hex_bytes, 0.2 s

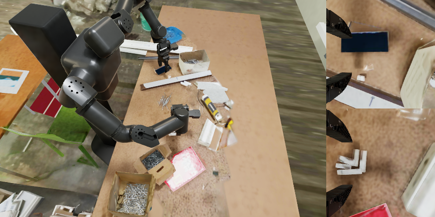R 97 1071 516, 1 100 1, 7 1 -100, 96. L 6 1065 1065, 0 100 0, 57 0 -82, 80. Camera 1126, 0 85 53, 100 0 0

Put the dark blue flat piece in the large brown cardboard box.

80D7D881F8077FE7FF17082D7B48328008008003DE
